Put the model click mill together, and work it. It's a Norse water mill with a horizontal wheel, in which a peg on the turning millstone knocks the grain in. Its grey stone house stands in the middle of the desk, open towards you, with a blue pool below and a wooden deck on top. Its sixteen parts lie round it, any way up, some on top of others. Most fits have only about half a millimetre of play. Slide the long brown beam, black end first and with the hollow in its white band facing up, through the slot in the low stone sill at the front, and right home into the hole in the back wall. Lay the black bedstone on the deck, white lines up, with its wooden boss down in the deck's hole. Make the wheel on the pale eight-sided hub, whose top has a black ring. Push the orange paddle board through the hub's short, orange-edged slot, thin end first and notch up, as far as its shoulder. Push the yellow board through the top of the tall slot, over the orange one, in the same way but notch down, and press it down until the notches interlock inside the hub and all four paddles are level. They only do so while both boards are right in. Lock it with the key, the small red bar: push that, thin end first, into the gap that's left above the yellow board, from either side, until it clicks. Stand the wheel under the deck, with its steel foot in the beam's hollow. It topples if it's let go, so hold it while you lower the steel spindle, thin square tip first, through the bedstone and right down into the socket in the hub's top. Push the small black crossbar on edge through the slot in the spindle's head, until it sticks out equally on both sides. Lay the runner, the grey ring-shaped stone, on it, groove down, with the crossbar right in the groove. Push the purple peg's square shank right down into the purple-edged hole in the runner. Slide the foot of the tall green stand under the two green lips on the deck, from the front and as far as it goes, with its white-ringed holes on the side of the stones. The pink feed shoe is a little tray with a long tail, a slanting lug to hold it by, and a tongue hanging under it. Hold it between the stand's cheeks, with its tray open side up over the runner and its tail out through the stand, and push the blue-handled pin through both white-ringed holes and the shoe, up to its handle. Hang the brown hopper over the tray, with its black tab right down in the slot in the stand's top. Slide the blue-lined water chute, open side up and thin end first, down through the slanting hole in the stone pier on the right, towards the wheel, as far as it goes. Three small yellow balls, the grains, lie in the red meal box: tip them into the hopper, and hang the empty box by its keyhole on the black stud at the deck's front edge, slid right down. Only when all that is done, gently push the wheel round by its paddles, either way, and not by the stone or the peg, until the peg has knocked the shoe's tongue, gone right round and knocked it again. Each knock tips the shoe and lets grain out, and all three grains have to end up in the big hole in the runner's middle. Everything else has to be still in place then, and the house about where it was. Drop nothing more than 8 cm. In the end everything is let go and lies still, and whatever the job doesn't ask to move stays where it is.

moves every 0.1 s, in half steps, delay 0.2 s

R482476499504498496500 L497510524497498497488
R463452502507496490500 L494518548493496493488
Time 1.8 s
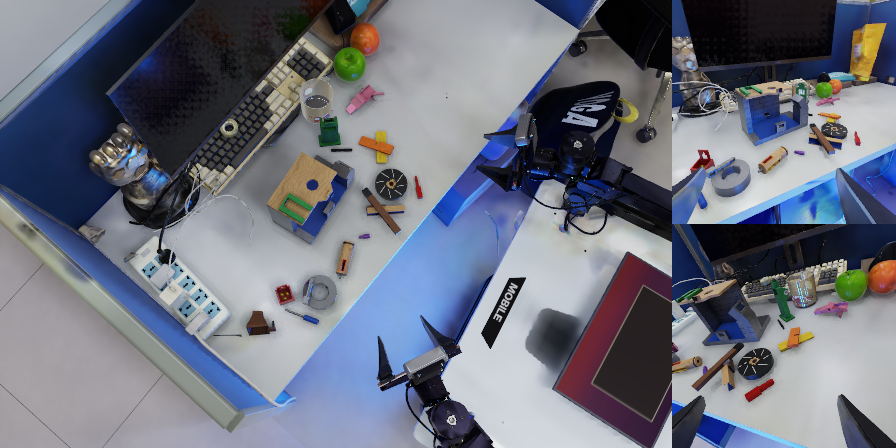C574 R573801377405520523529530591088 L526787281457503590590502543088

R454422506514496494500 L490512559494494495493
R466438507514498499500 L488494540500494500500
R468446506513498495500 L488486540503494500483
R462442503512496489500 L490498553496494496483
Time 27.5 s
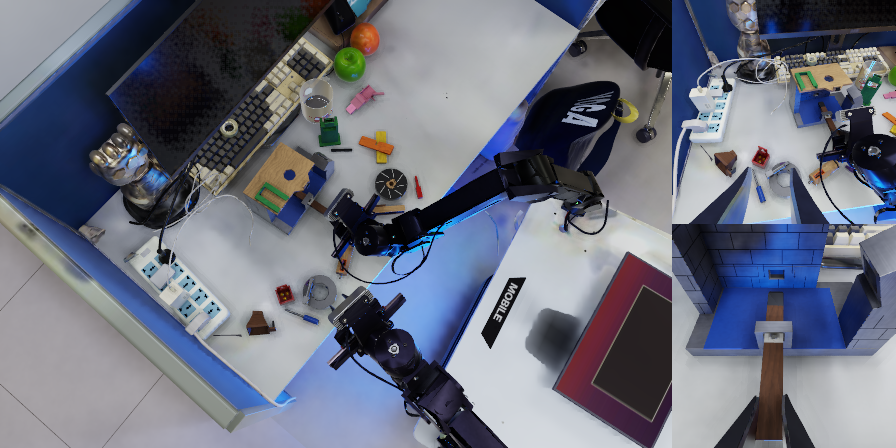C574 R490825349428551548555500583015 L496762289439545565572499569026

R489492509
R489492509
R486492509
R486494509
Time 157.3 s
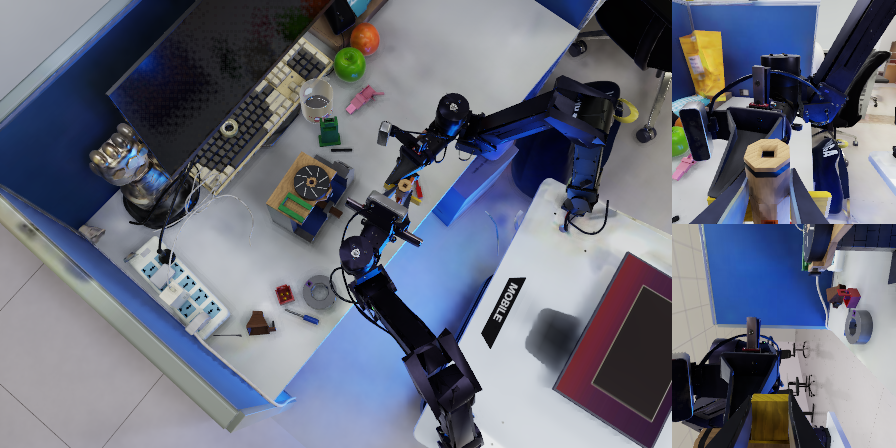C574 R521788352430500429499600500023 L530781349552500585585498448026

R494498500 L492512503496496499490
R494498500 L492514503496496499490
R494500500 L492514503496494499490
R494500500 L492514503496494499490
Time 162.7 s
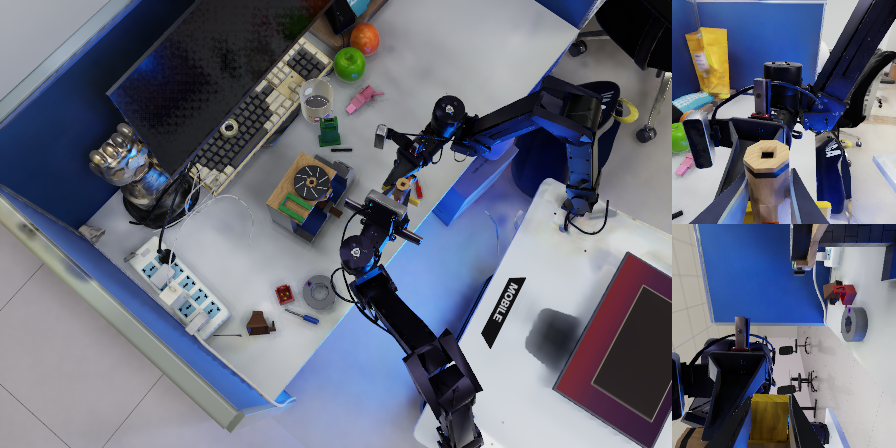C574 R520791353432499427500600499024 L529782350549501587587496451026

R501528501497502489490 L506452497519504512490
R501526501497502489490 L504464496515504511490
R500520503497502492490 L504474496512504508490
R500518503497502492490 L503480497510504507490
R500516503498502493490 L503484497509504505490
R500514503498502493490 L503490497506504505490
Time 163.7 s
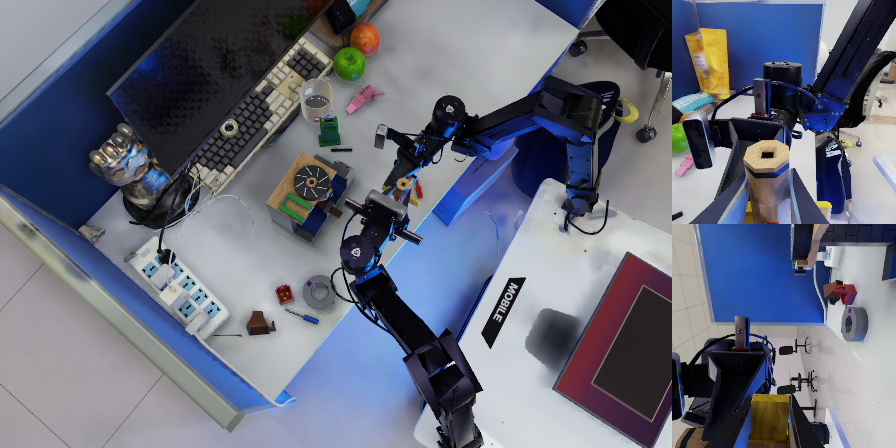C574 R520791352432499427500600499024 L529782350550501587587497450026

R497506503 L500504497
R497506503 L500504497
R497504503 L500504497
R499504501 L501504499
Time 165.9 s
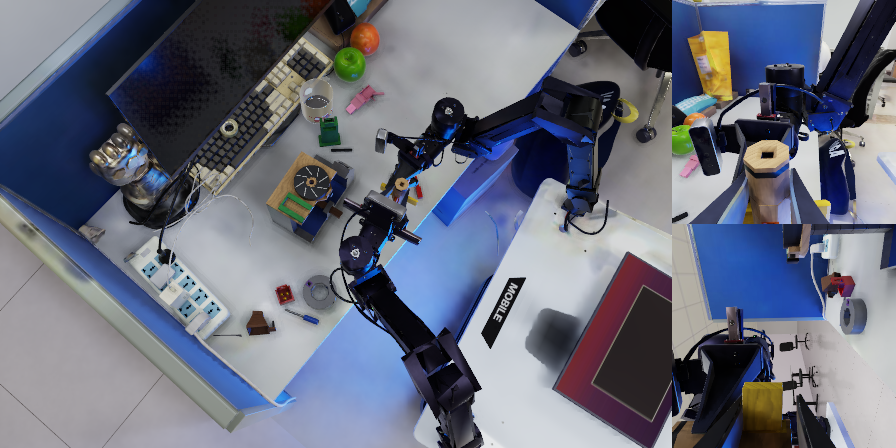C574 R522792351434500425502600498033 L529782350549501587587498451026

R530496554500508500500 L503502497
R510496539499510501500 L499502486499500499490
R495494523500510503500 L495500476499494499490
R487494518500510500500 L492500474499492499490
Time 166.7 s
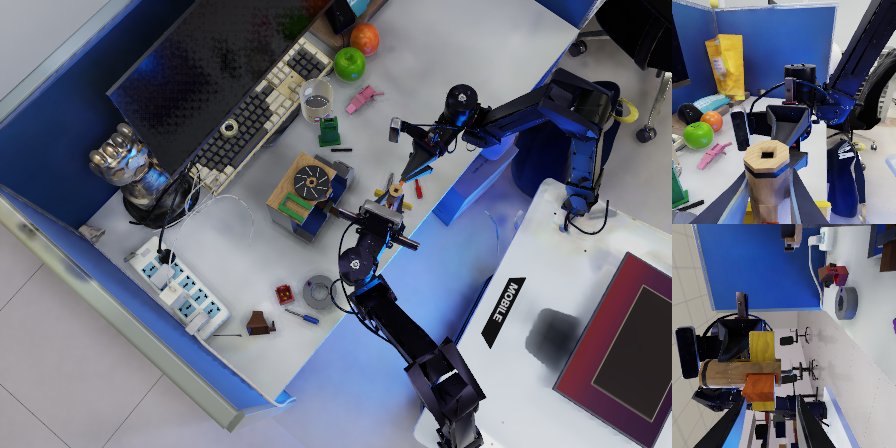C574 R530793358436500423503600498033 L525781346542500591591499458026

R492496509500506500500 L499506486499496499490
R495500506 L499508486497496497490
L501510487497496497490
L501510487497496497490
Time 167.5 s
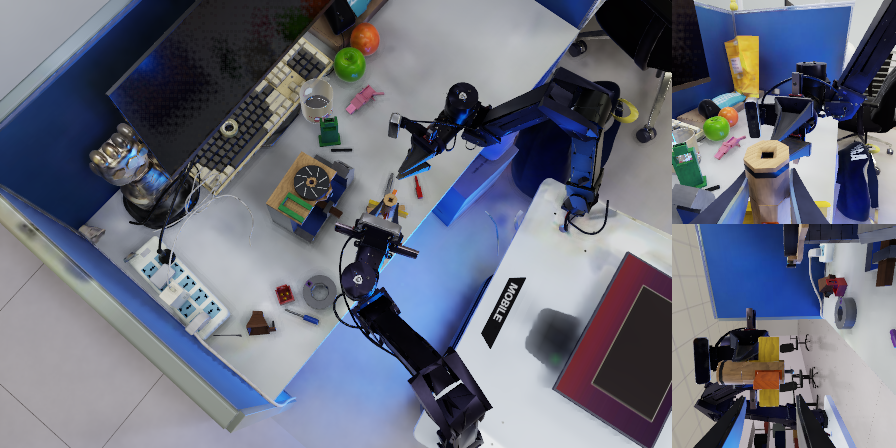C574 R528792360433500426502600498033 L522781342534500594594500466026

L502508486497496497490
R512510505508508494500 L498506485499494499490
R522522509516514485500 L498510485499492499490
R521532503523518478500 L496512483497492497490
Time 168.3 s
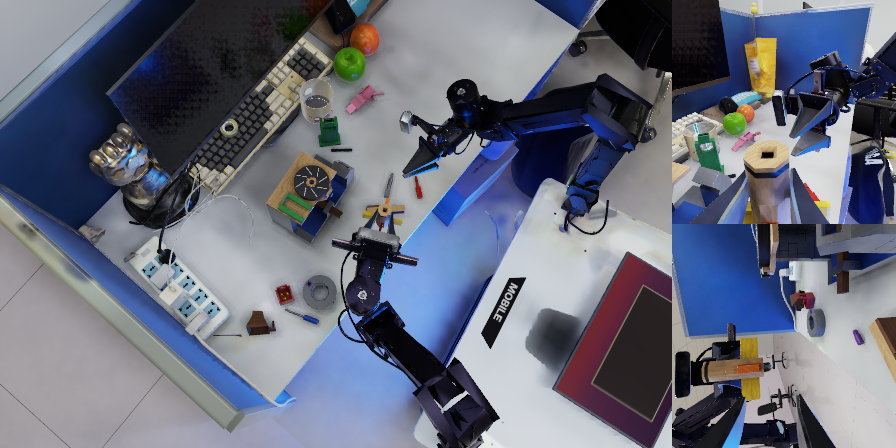C574 R531795361425520437516598512033 L519781336523499597597501477026

R513532495526520472500 L501510487497496497490
R511530497524520471500 L499510489499496499490
R511528497524520471500 L501510490499496499490
R511526497523520472500 L504508490499496499490
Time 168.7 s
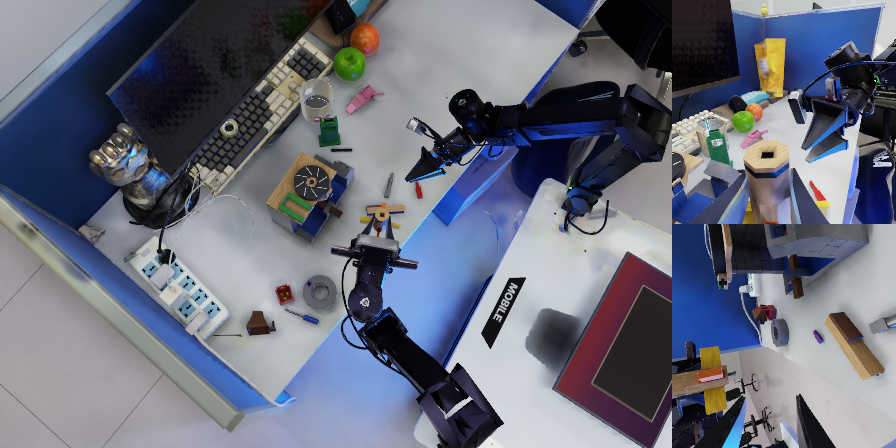C574 R534801359423543452535590525033 L518781334518499598598501482026

R513524498523522472500 L504510490497496497490
R511524499523522472500 L501510490
R511524499524524471500 L501510490497498497490
R511526499524524471500 L501510490497496497490
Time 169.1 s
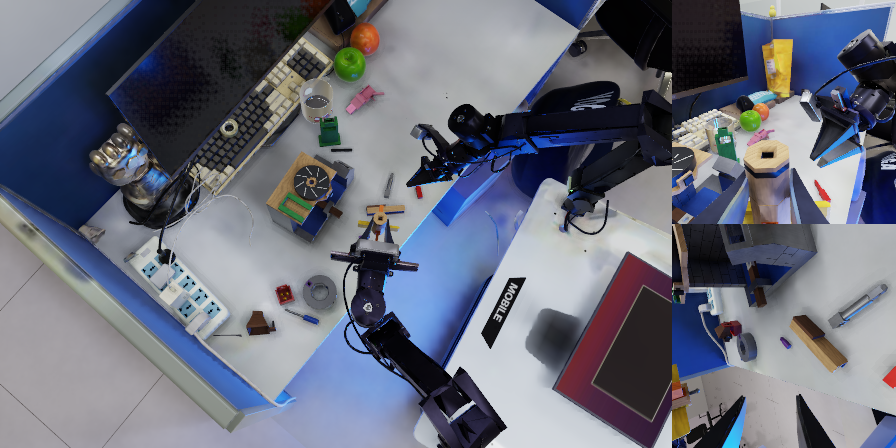C574 R536805358428562470553578533033 L517780332514498599599501486026

R513524501524524471500 L502510491
R514526502524524471500 L502510491497498500490
R517528502524524471500 L504512490497496500490
R517528502524524471500 L502512489
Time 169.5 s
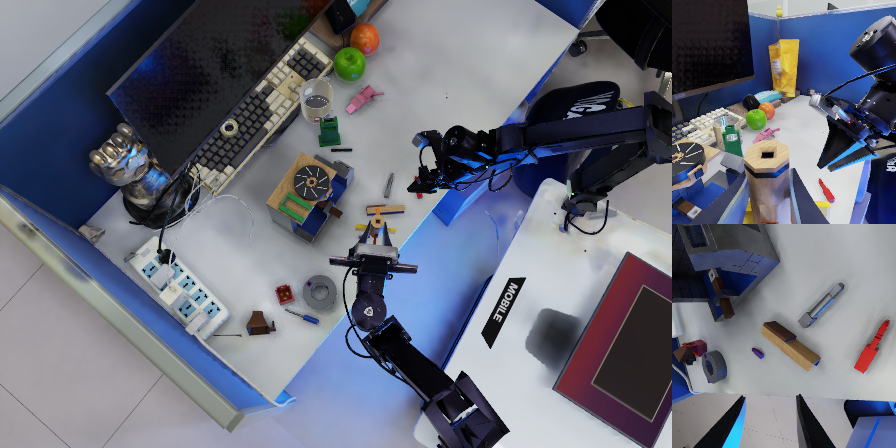C574 R537808357437577491570561537033 L516780331510498599599501490026

R516526501524524471500 L501510490499498499490
R517526502526526472500 L502510491499496499490
R520526502526526472500 L502510491
R521526503526526472500 L501510490497496497490
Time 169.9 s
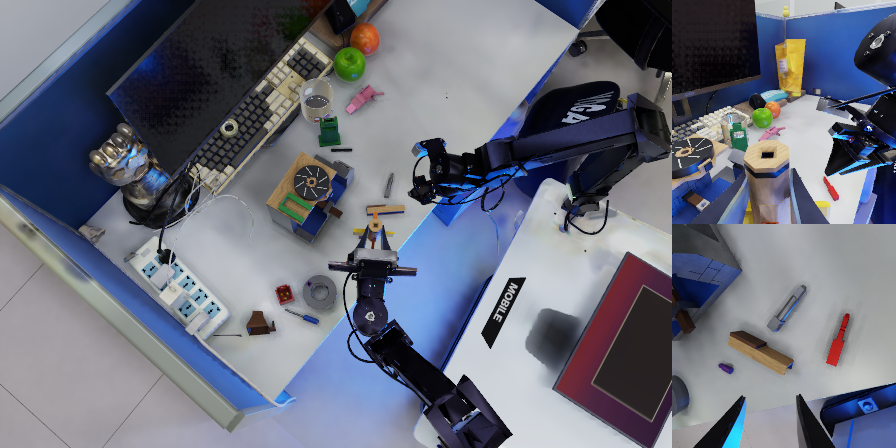C574 R539812356452587511584542536033 L514780329506498600600502494026

R521526503527524470500 L501510487497496497490
R523528505528524472500 L493510478497490497490
R526528504528524472500 L487512469497484500490
R522524509523520478500 L486510468497484500490
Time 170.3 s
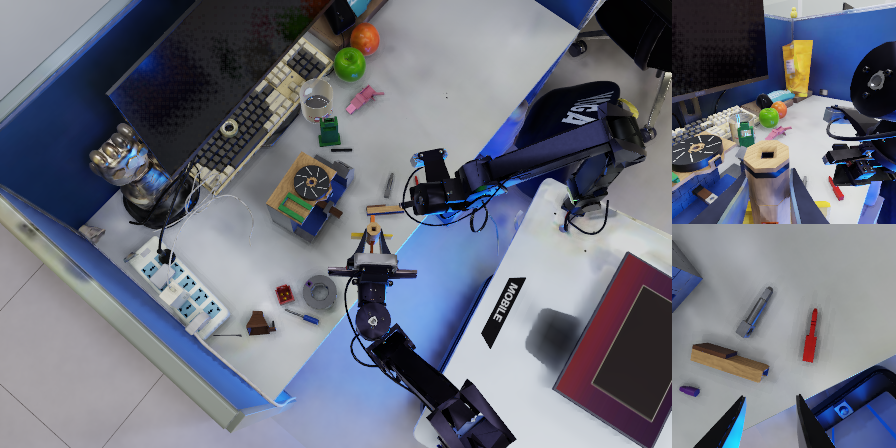C574 R541816356470590531593521529033 L513780327501498600600502499026

R517520510516514485500 L489510471499488499490
R512514511511510491500 L492512476497492497490
R510512507508506494500 L495512482497494497490
R510510507508506494500 L498512485497496497490
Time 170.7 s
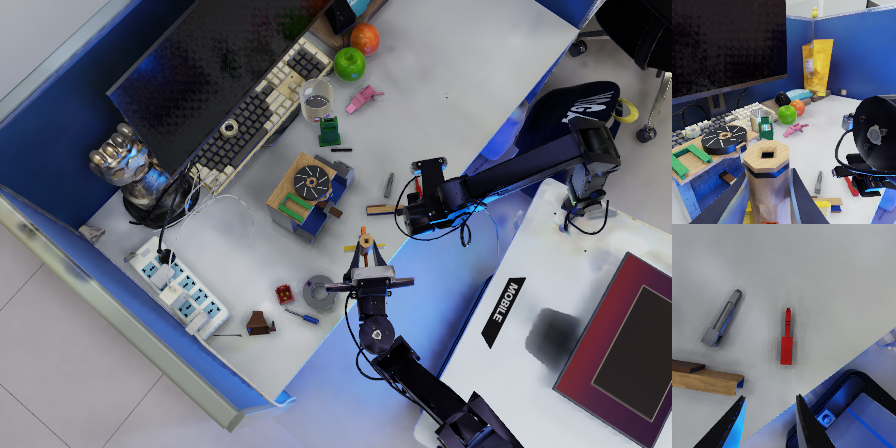C574 R543820356485589543597506522033 L510780321490498599599503510026

R509510508508506494500 L499514486497496497490
R509510508508504494500 L499512486497496497490
R509510508508504494500 L498510487497496497490
R509510505508504494500 L499512489
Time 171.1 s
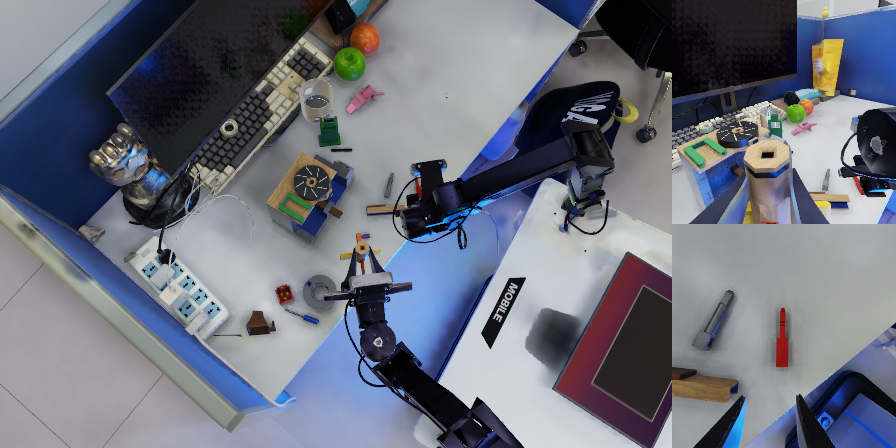C574 R544822356487588546598504519033 L508780317485497599599503515026

R507506504507504495500 L503514494
R506502505506502497500 L507516498
R506500505 L510514501
R506502505 L510514501
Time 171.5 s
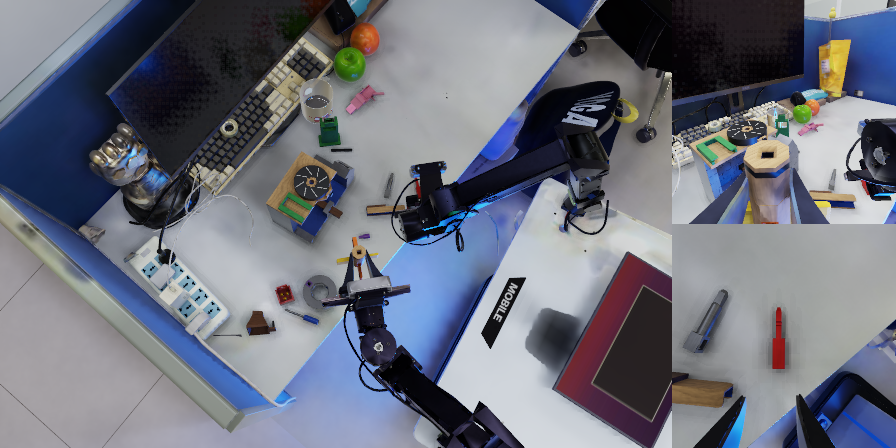C574 R544823356490588547598502518033 L506779316482497598598503518026

R506502505 L510516501
R506502505 L510516501496502496490
R504500501 L507512501
L503508500
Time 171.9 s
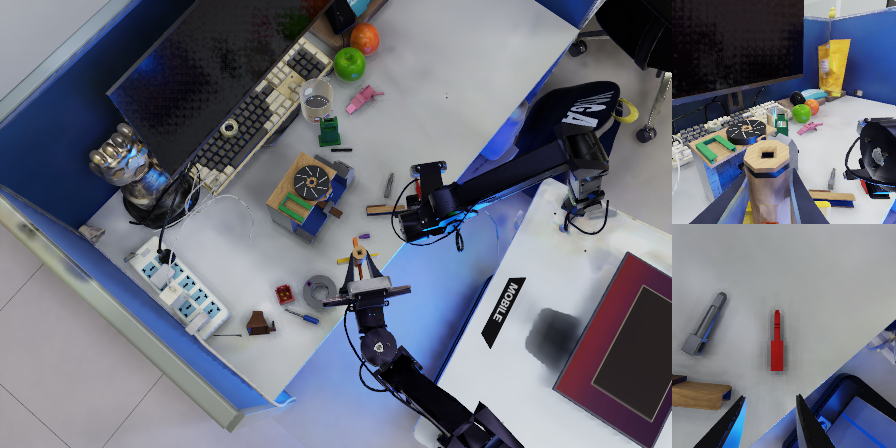C574 R544823357490587549598501518033 L507780315482498598598503518026

hold
hold
hold
hold
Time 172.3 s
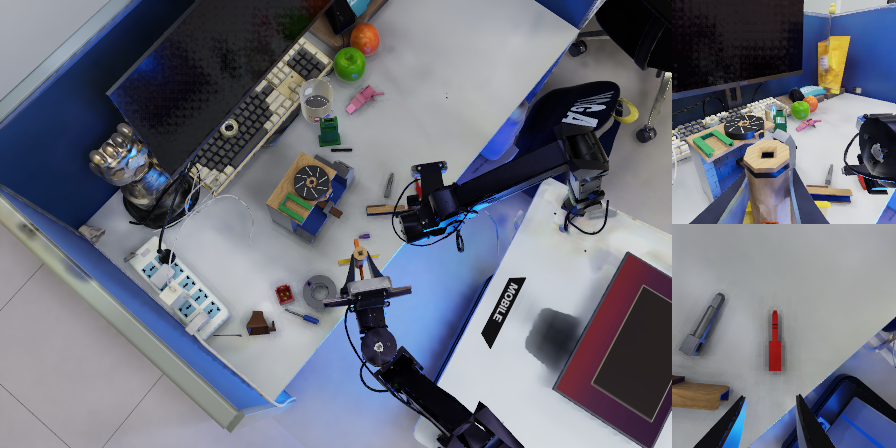C574 R545823357491587549598501518033 L507781315483499598598502518026

R499516513
R498526520
R494524519
R492520512
R492518509
R493516510
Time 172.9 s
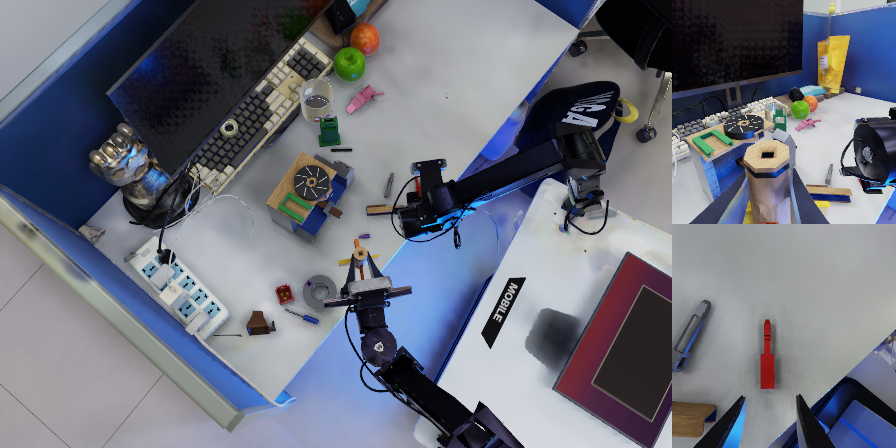C574 R545827360492587549599500517033 L507781315483499598598502517026

R495514509
R495510506
R495510506
R495512506
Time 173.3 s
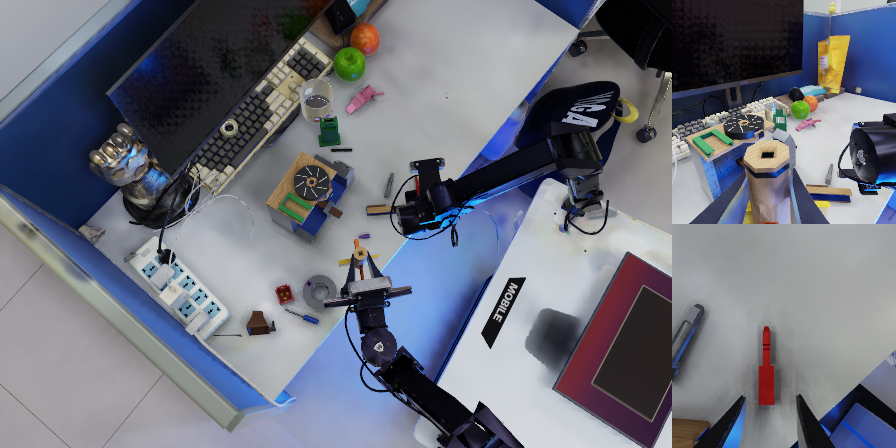C574 R545830362492587549599500517033 L507781315482499598598502518026

R495512506
R496508504
R496502502
R497500500500498500467
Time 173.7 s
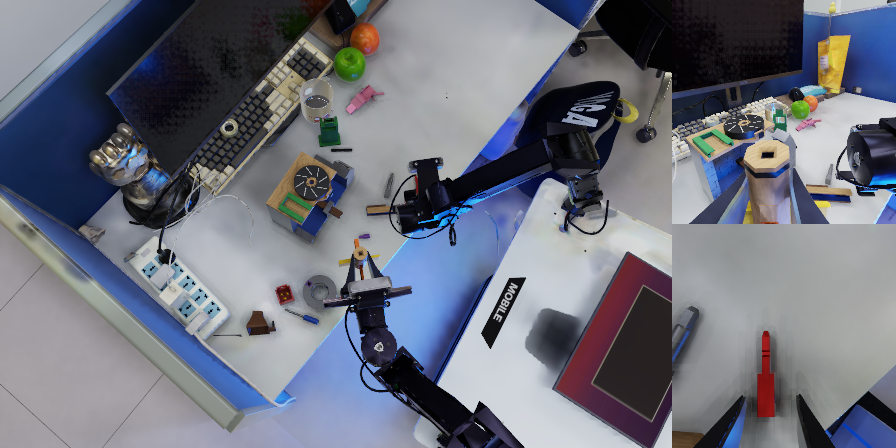C574 R545833363492587549599500517033 L507781315482499598598502518026

R497500500500498500467
R497500500500498500482
R497500500500498500490
R497500500500500500490
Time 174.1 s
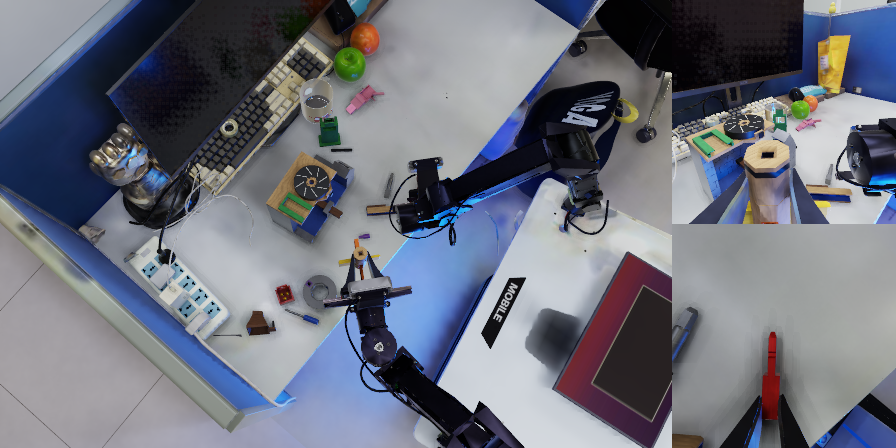C574 R545833363492587549599500517011 L507781315482499598598502518026

R497500500499500501490
hold
hold
hold
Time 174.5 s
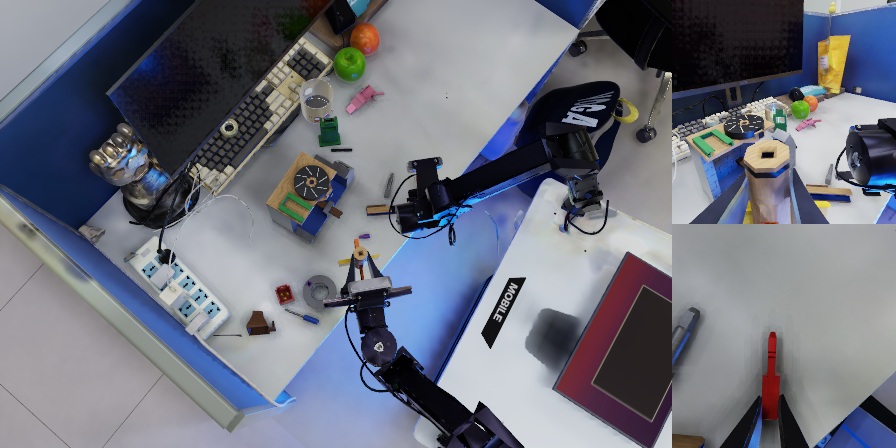C574 R544833363491586550598500518010 L507781315482499598598502518026

hold
R500480500 L515500522500512500490
R500462500500500500490 L530500541500524500490
R499440489501488499490 L536500546501530501490
R500432476501476499490 L533500544501530501490
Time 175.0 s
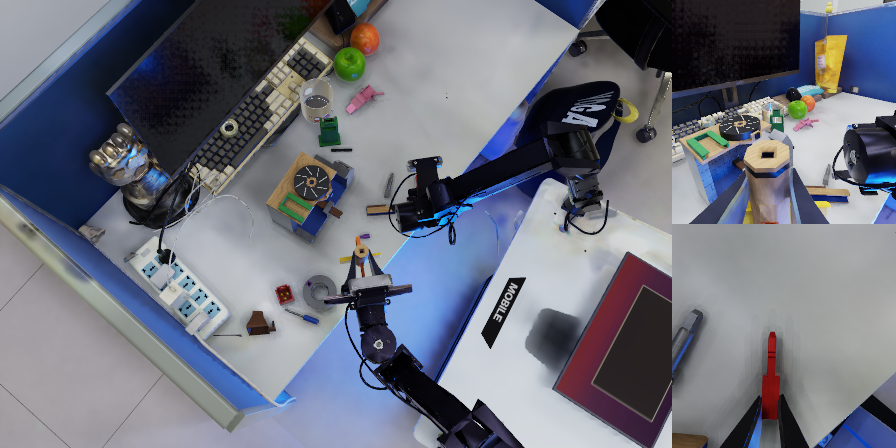C574 R544831363491587549598501517010 L509782318486499599599502514026

R498432469501464499490 L521498524500518500490
R497436468503458497490 L510496509500508500490
R497442468503456497490
R497446468503456497490
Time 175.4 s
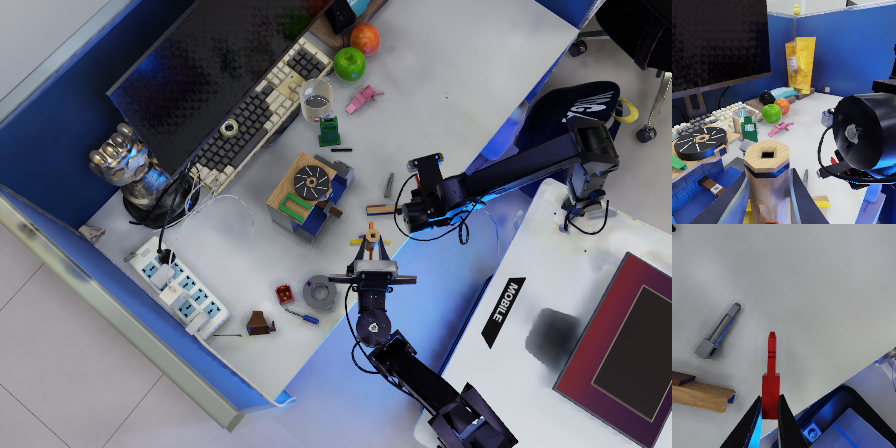C574 R543819359483587547594501533010 L513782324501499600600502499026

R496450469501456499490
R494452468500456497490
R494452465499456499490
R493454464500456500490
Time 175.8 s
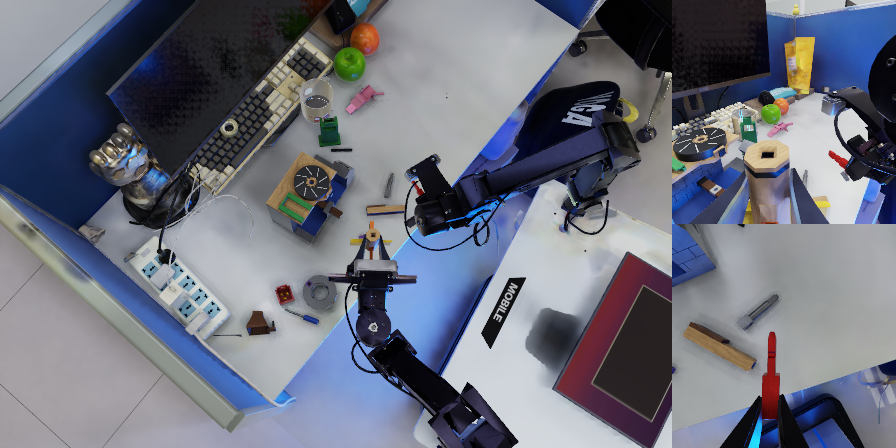C574 R542809353471586541582500557010 L513782324501499600600502499026

R493454464500456500490
R493456464500456500490
R494456459500456500490
R494456459500454500490
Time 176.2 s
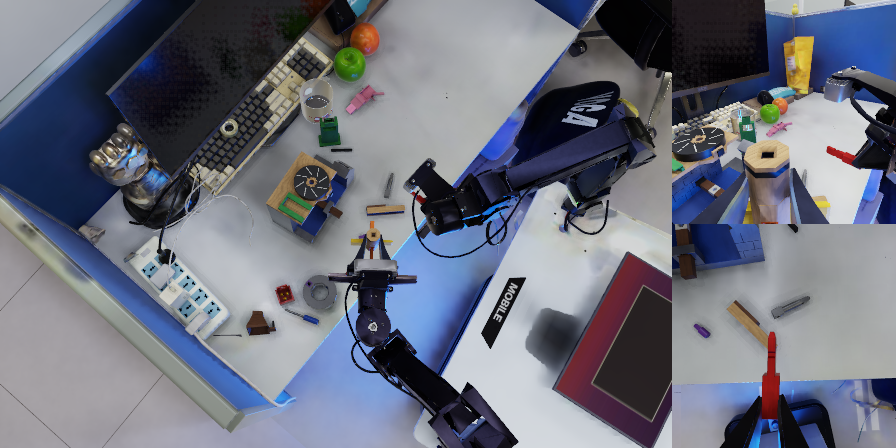C574 R542801347462587532563499577010 L514782325502499600600502498026

R494458456501454499490
R494458454501456499490
R493462448499456499490
R495462446499456499490
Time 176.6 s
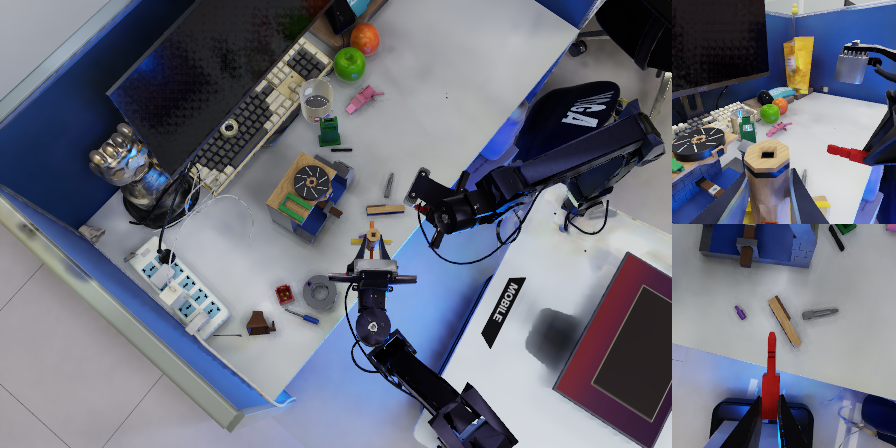C574 R540793340455587521539499592010 L514782325502499600600502498026

R490464442500458500490
R489470444500462500490
R489478452499470499490
R483488468499480499490
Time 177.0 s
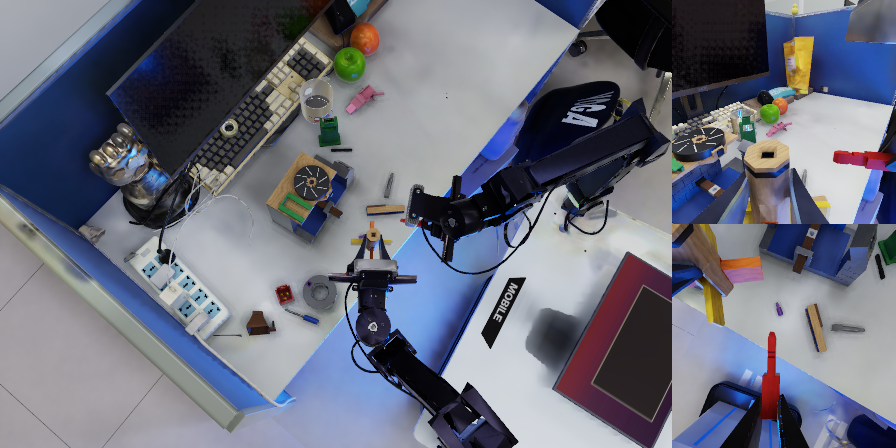C574 R539786330451587508514499599010 L514782325502499600600502498026

R478494477499488499490
R477500484499494499491
R481498488499496501490
R484498491
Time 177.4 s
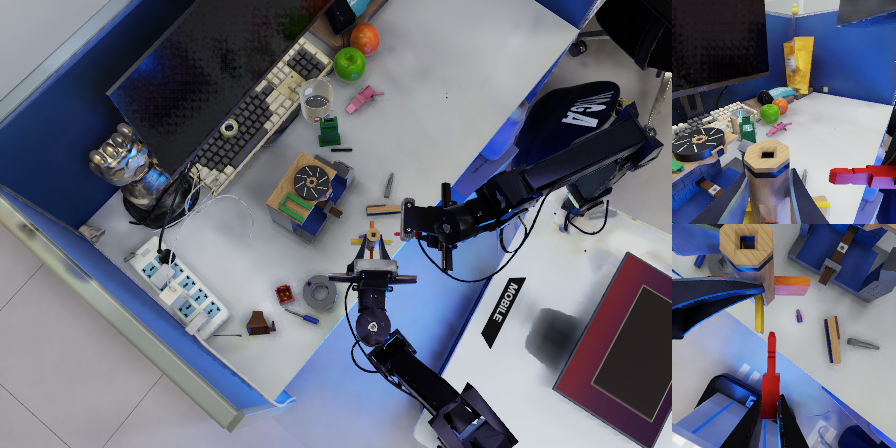C574 R535785325451587503503498600010 L514782325502499600600502498026

R481496488497496503490
R480494487496496502490
R480494487496496502490
R487496491
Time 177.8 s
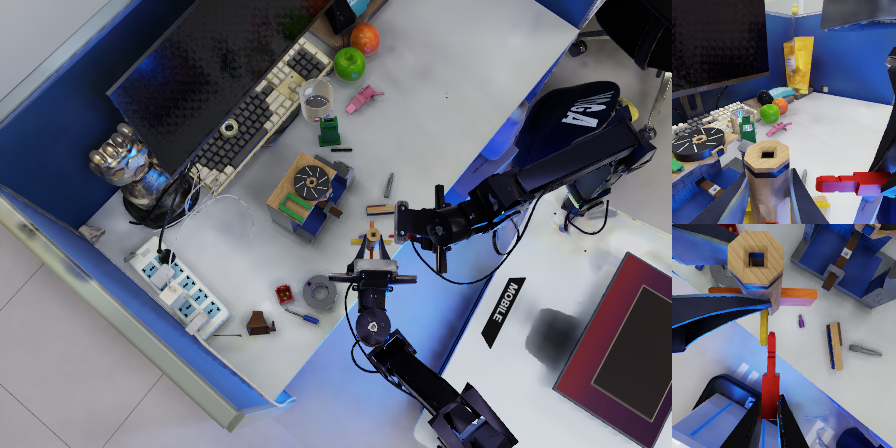C574 R533785325451587503501498600010 L514782325502499600600502498026

R494498492
R495496493
R495494493
R495494493
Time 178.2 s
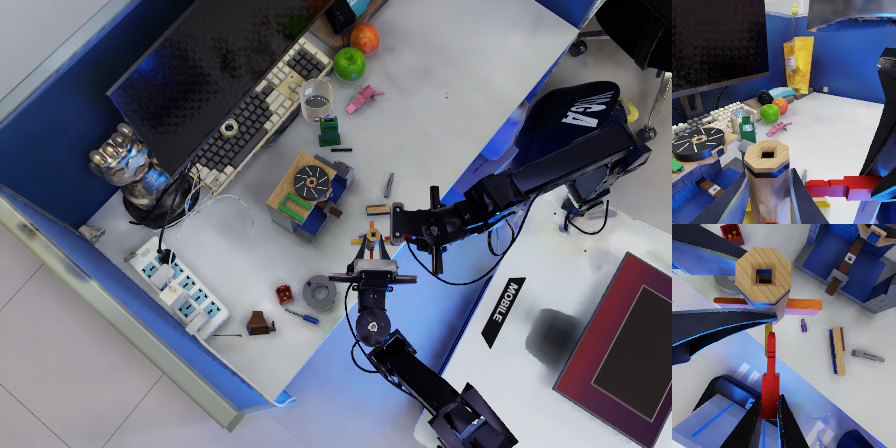C574 R531785324451587502500498600010 L514782325502499600600502498026

R497496494
R498498496
R498498496
hold
hold
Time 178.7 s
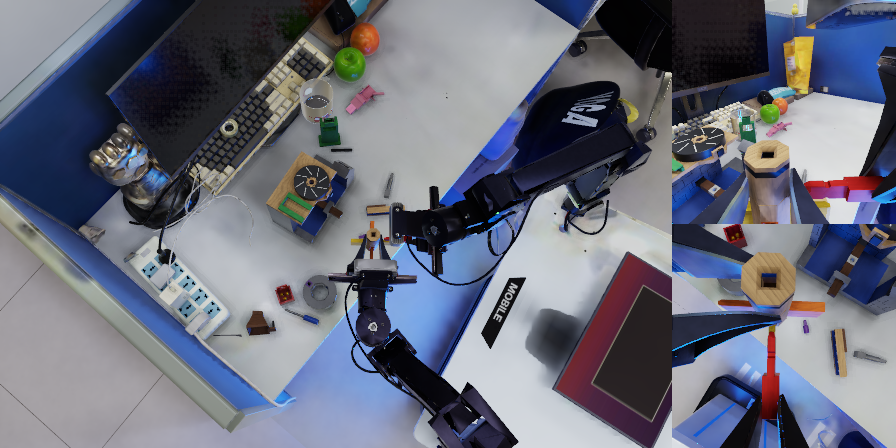C574 R531785323451587501500499600010 L514782325502499600600502498026

R498504496
R498508496500502500490
R497512497
R494512503
R496508504
R499504504
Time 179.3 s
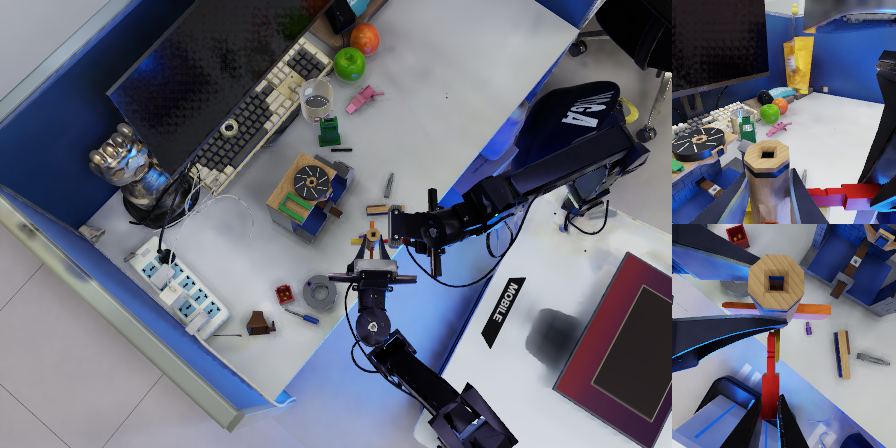C574 R530786323451587500500499600010 L514782325502499600600502498026

R503504503
R503504503
R502502504
hold
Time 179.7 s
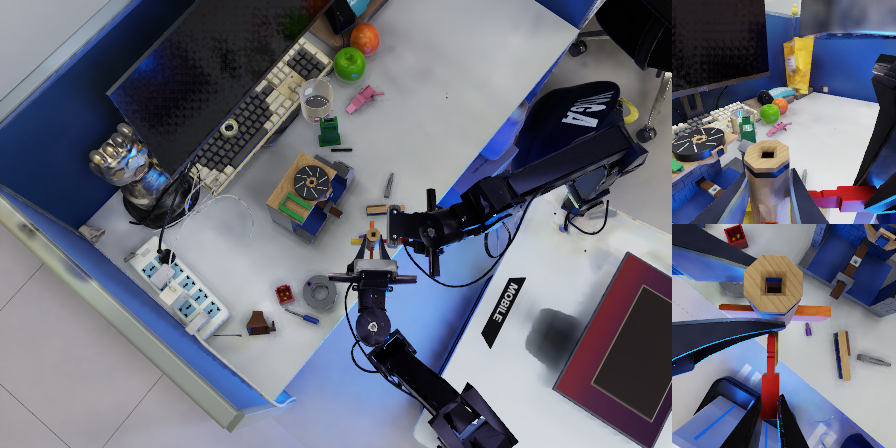C574 R529787323451587501500499600010 L514782325502499600600502498026

hold
R497498500
R493498502497502500490
R493498502
R492500500499500499490
R490500496
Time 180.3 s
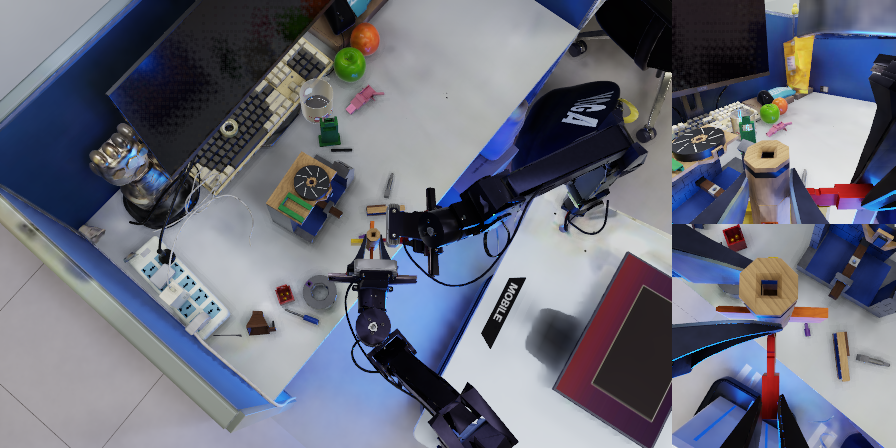C574 R529787323451587501501500600010 L514782325502499600600502498026

R491502498
R489498498501498501490
R486496501500496503490
R483492501500496506491
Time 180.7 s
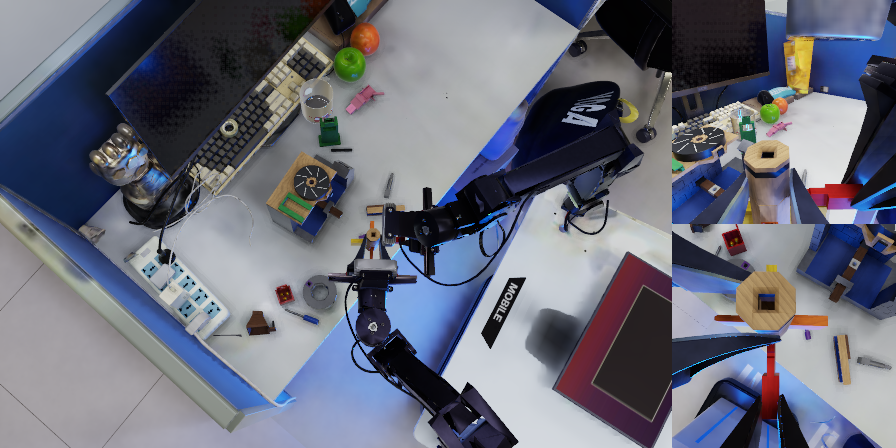C574 R527787323451587500501500600010 L513782325502499600600502498026

R482490499499496507490
R489496498500500503490
R497502494500504497490
R500502497
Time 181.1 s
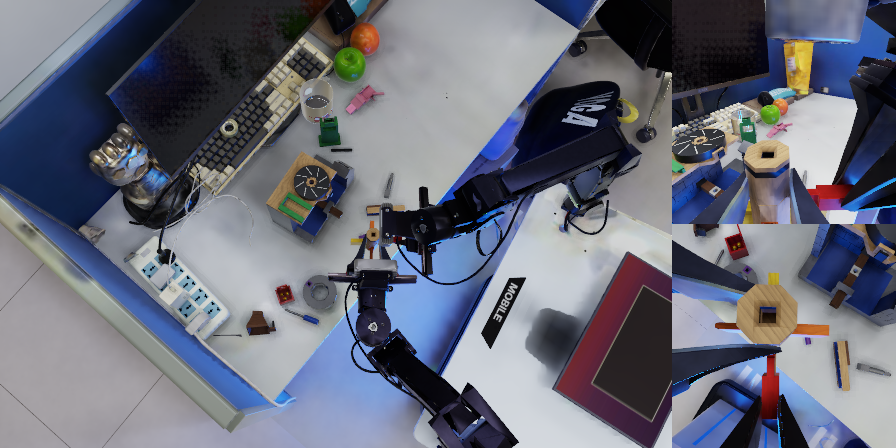C574 R526786323450587500499500600011 L513781325502499600600502498026

hold
hold
hold
hold
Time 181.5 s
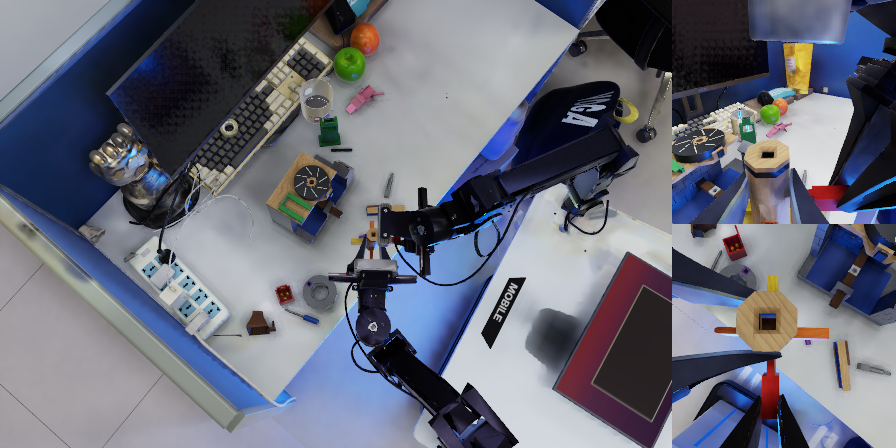C574 R525786323451587500501500600011 L514781325502499600600502498026

R479494500500498503490
R456486504500494508490
R451484504501492511490
R453480501501492514490
R436470499500490521490 L508502500
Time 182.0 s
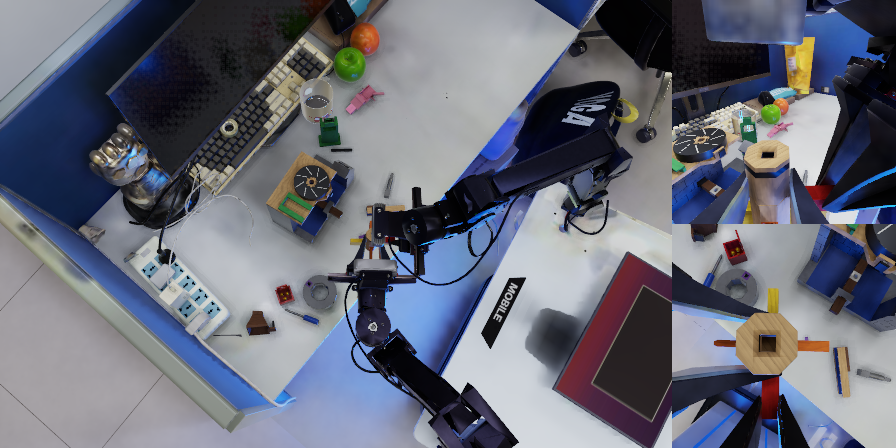C574 R522786323451587500499500600011 L513781325500499600600502500026

R443470500498492520490 L513502501500506500490
R457472496497496519490 L521504503499510499490
R466472499498498517490 L527504503499514499490
R466472499498500517490 L527504503499514499490
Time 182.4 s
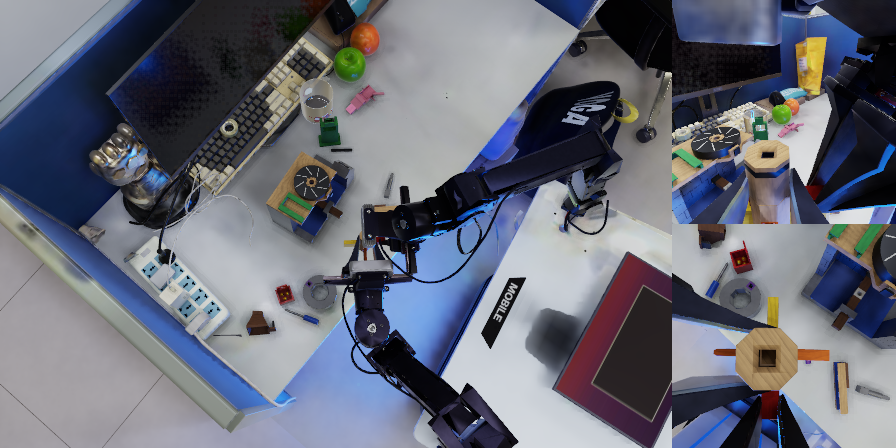C574 R518786323450586497494499600011 L510781324495498600600503505026

R467472497498500517490 L524504503499512499490
R467472497497500519490 L524504503499512499490
R467474497498500517490 L524504503499512499490
R466474496498500517490 L524504503499512499490
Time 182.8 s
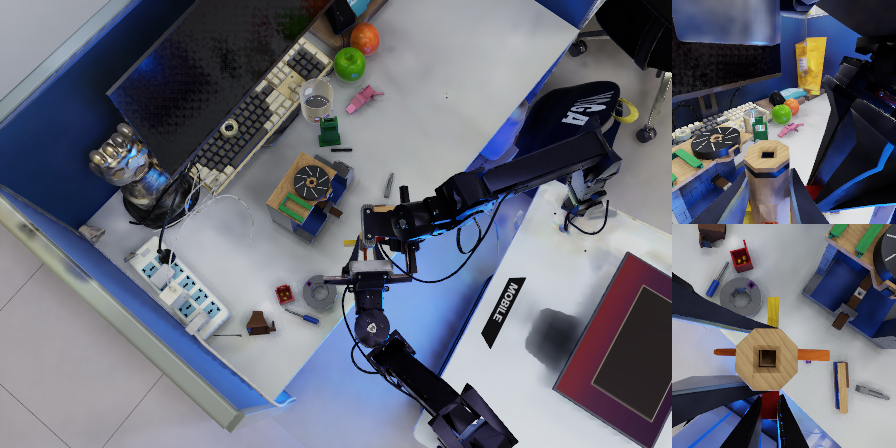C574 R518786323450587497494500600010 L510781324495498600600503505026

R467474497497500519490 L524504503499512499490
R467474497497500519490 L524504503499512499490
R466472496498500520490 L524502503499512499490
R467472495498500520490 L524502503500512500490
R466472496497500519490 L524502503500512500490
R466472499497500519491 L524502503500512500490
R500500500500500500491 L524502503500512500490
R500500500 L524502503500512500490
R496496502 L521500503500512500490
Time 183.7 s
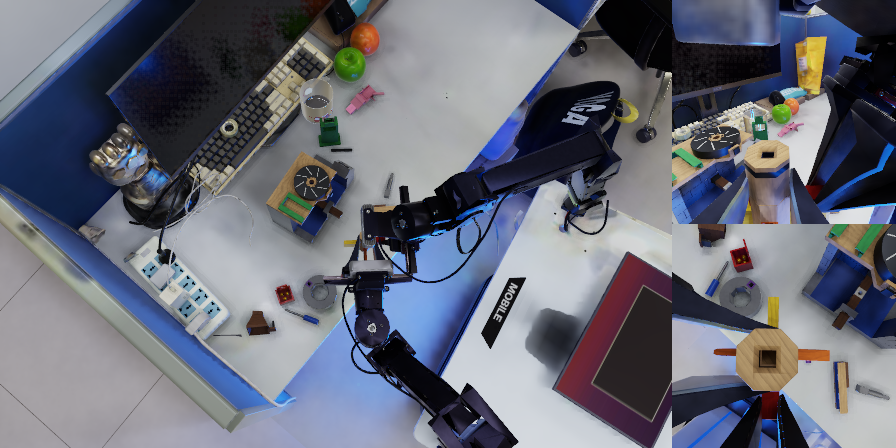C574 R518786323451587497494500600010 L510781324496499600600503504026

R487492502500500506491 L516496501501510501490
R485492502502500507491 L513496501501508501490
R485490502500500508491 L510494501503506503490
R483490504500500508490 L510494501502506504490
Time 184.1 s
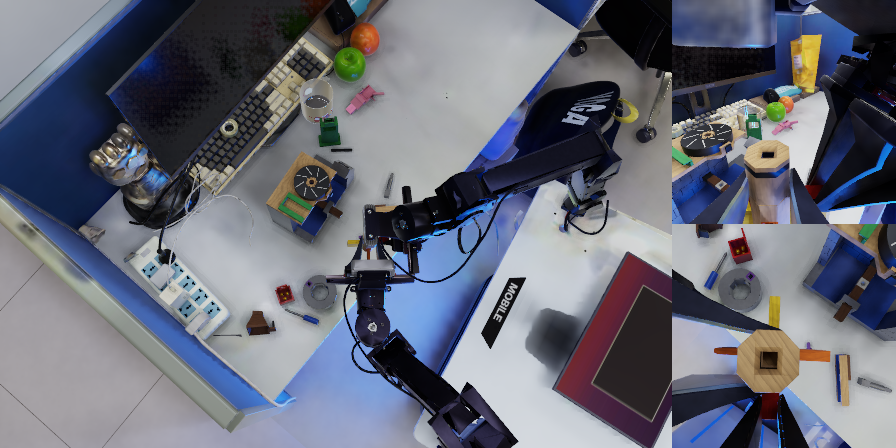C574 R520787323453588497494500600010 L512782324498500600600501502026

R482492502500500508490 L508494500502506504490
R487488502500498508490 L508494500
R493486502500498508490 L510494501
R496486502500500506490 L508494500
R493486502502500507514 L506496500
R489488503502498507510 L503496500
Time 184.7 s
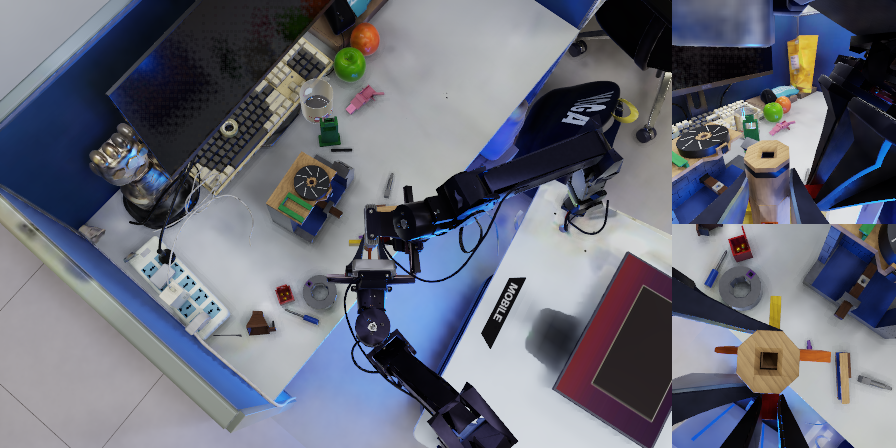C574 R520787323454589497495501600010 L513782324500499600600502500026

R486488504500500508506 L493496499
R483488501498502509500 L476496500501486499490
R484488499498502509500 L476498500501486499490
R484488499498502509500 L477498498500488497490
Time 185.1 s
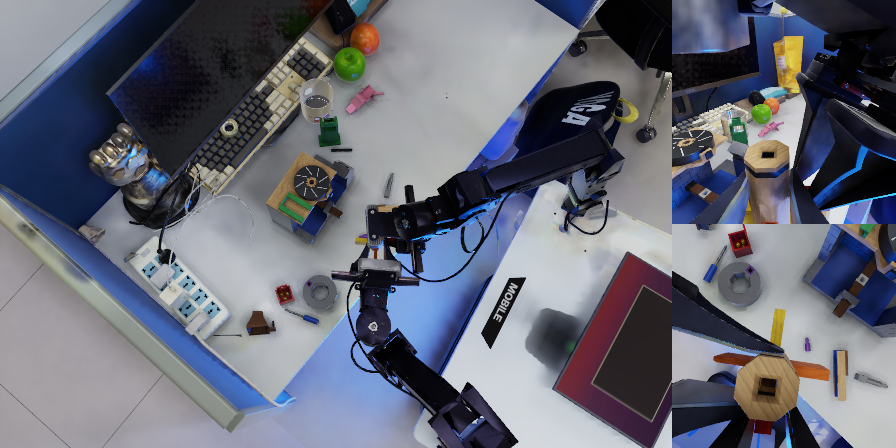C574 R521787324455589497493499600020 L516782325507499600600503493026

R489490501499502507500 L483500498500490497490
R494494500 L489502501499494499490
R497496500 L492504500
L494506500
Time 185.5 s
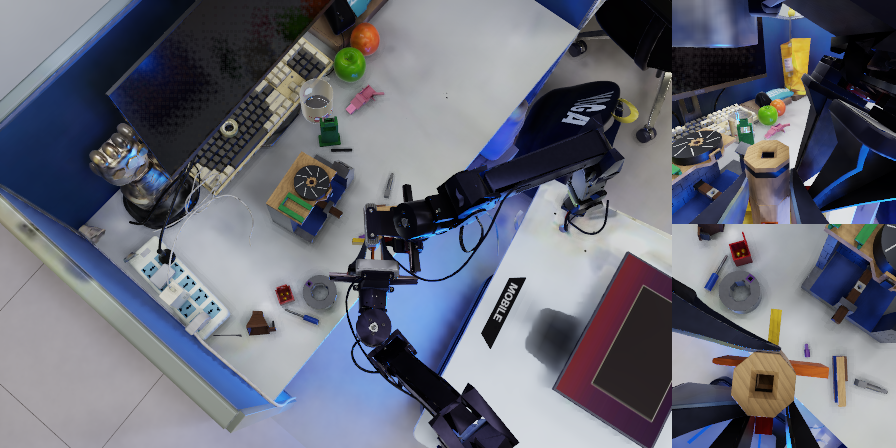C574 R519786324452588497493499600020 L514781324503498600600503497026

L496506499
L496506499
L497506500
L497504500
hold
